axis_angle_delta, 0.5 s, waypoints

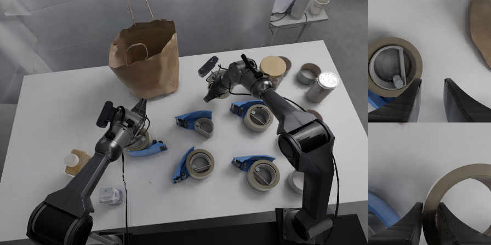R 482 -107 112, 32 26 -91, 63 -78 1, 14. L 372 178 153, 44 11 -89, 79 -52 33, 21. Camera 15 14 871, 42 1 -91, -11 -99 -6

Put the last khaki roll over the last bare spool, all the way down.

right position: -13.2 8.4 0.7; rotation: 0.34 0.89 0.31 14.7; gripper: 0.0
left position: 0.0 0.0 0.0; gripper: 2.0
